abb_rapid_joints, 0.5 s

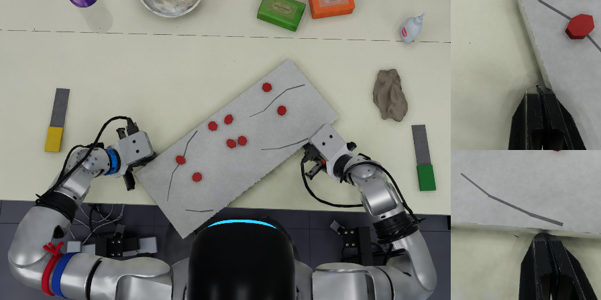R joints -10 -52 12 -18 31 41 29, 264 -153 15, 49 50 -71, 70 -71 -2, 0. L joints -26 81 -46 1 -40 3 -43, 249 177 11, 24 -62 -75, -93 -36 -1, 0. Camera 76 23 921, 20 0 -98, 0 -100 0
T_ROB_R: MoveAbsJ [-9.5,-51.9,12.4,-17.5,31.4,41.1,29.2], vmax, fine, tool0;
T_ROB_R: g_MoveTo 0.0;
T_ROB_L: MoveAbsJ [-26.4,80.8,-46.3,1.0,-40.4,3.4,-43.5], vmax, fine, tool0;
T_ROB_L: g_MoveTo 0.0;

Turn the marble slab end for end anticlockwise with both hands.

T_ROB_R: MoveAbsJ [-30.2,-46.8,21.1,-0.7,28.0,44.8,34.0], vmax, fine, tool0;
T_ROB_L: MoveAbsJ [-6.3,91.3,-46.4,-16.0,-43.0,-12.4,-27.5], vmax, fine, tool0;
